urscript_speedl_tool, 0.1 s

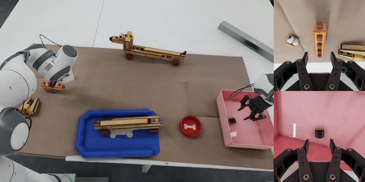R 603 878 379, -22 97 -8, 27 -2 -96, 55. L -482 867 580, -56 82 7, -13 0 -99, 58. Camera 975, 2 86 51, 100 -2 0

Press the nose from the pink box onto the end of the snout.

speedl(in_tool([0.007, 0.001, 0.024, -0.01, 0.01, 0.03]), a=5) # right
rq_move(93) # right
speedl(in_tool([0.000, 0.000, 0.000, 0.00, 0.00, 0.00]), a=5) # left
rq_move(85) # left
